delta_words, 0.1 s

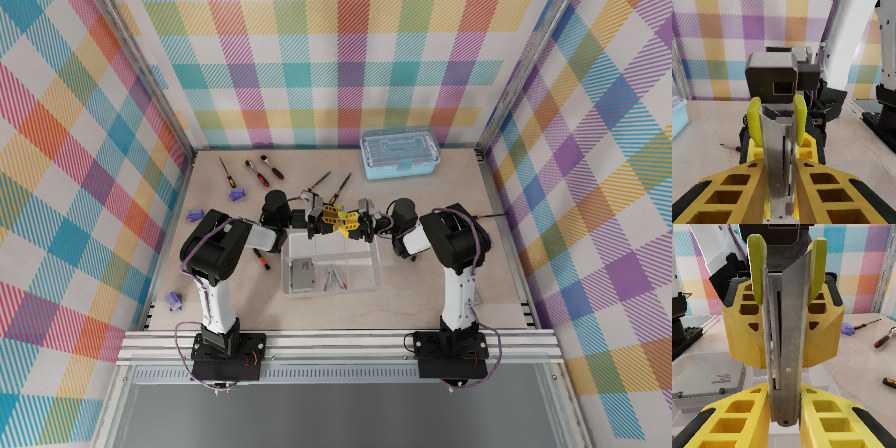R 15 814 479, -100 0 1, 1 2 100, 16. L 4 780 481, 100 1 0, 0 -3 -100, 17. Camera 950, 0 86 51, 100 1 0

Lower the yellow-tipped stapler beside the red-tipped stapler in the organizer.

R right 0 close 13 L tipaway 0 open 22
